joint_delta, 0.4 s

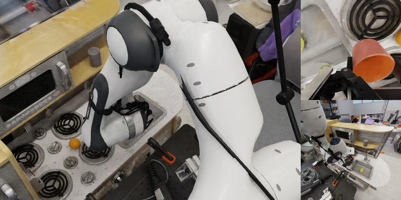R joints -14 46 7 -130 5 198 6, 571 -64 107, 37 1 -93, 33 93 14, 58. Camera -49 306 1073, 46 -46 -76, -71 -71 0

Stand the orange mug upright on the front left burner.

R520472562451377499401460
